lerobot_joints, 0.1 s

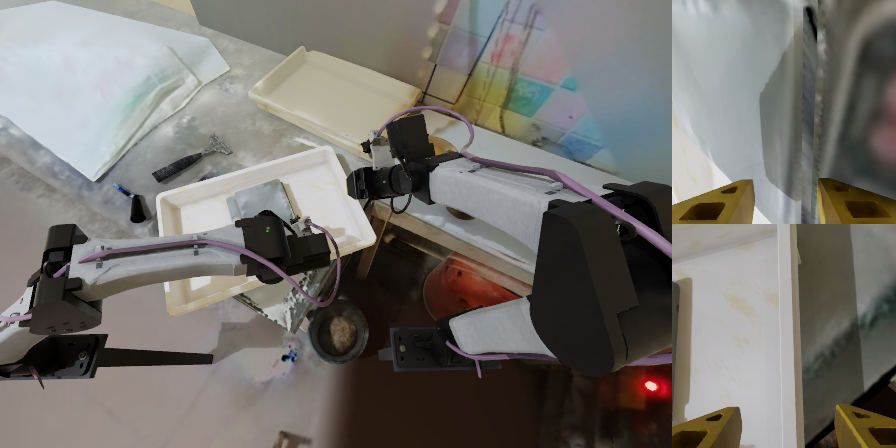R joints 16 88 48 -15 -18 9, 341 -246 98, 44 46 -77, 32 -88 -34, 43. L joints -74 150 132 -81 -44 -14, 238 -21 53, 64 30 -71, -63 -32 -71, 29. Camera -21 -177 615, 46 -1 -89, -2 -100 0
{"right_j1.pos": 16.2, "right_j2.pos": 87.7, "right_j3.pos": 48.3, "right_j4.pos": -15.0, "right_j5.pos": -18.4, "right_j6.pos": 8.8, "right_grip.pos": 46, "left_j1.pos": -74.2, "left_j2.pos": 149.8, "left_j3.pos": 131.8, "left_j4.pos": -80.8, "left_j5.pos": -44.1, "left_j6.pos": -14.1, "left_grip.pos": 30}

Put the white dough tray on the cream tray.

{"right_j1.pos": 16.2, "right_j2.pos": 87.7, "right_j3.pos": 48.3, "right_j4.pos": -15.0, "right_j5.pos": -18.4, "right_j6.pos": 8.8, "right_grip.pos": 45, "left_j1.pos": -73.7, "left_j2.pos": 149.9, "left_j3.pos": 132.0, "left_j4.pos": -80.9, "left_j5.pos": -44.2, "left_j6.pos": -12.8, "left_grip.pos": 29}
